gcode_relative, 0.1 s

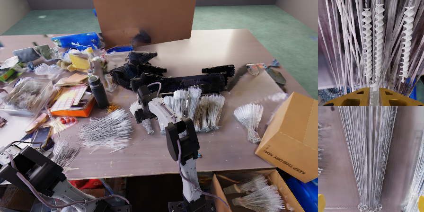R 449 0 112, 33 12 -93, 34 -94 0, 85. L 179 507 40, 4 -2 -100, -16 -99 1, 7. Camera -119 -34 854, 66 -4 -75, -6 -100 0

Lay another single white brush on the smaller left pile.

T1 G91 G1 X0.0 Y0.0 Z0.0 A0.0 B0.0 C0.0 S83.9
T2 G91 G1 X-0.2 Y-0.5 Z-0.2 A0.0 B0.0 C0.0 S0.0
